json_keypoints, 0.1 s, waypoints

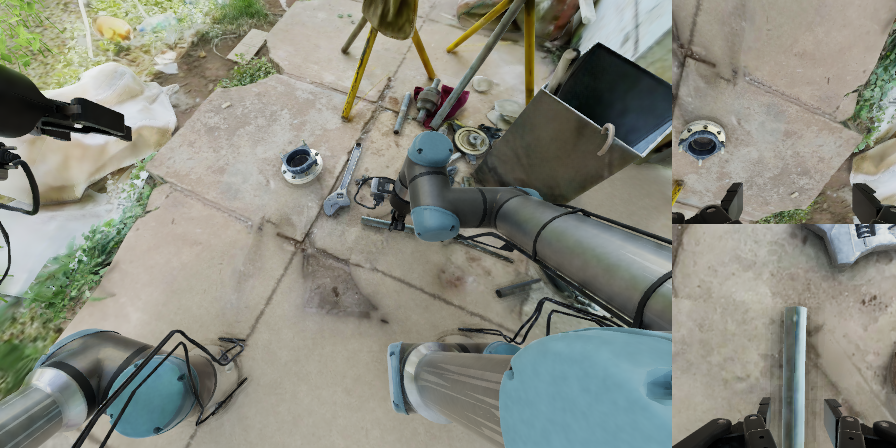R 385 -184 45, 0 0 -100, 97 -23 0, 48. L 375 359 407, 45 -1 -89, 2 100 0, 88. Camera 64 11 736, 41 -4 -91, -4 -100 2
{"right": {"points": [384.4, -183.9, 164.6, 351.7, -176.3, 44.4, 418.1, -191.9, 44.8]}, "left": {"points": [320.7, 360.6, 514.3, 376.5, 412.7, 407.2, 374.0, 305.1, 407.7]}}

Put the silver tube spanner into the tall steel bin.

{"right": {"points": [382.7, -182.0, 136.6, 349.9, -174.3, 16.5, 416.0, -189.8, 16.7]}}
